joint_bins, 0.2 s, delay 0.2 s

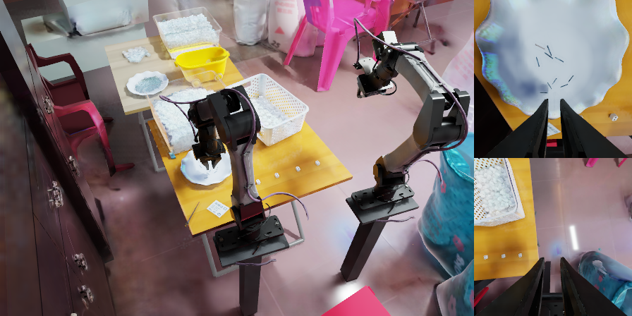R joints -10 68 69 -64 -4 -10, 271 -268 245, 46 -1 -89, 0 -100 2, 23. L joints 8 102 61 -49 0 8, 293 271 51, -1 0 -100, 0 -100 0, 16. Camera -559 448 991, 66 -21 -72, -31 -95 -1

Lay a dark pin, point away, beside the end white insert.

128 128 128 128 128 127 66 128 128 128 128 128 128 43
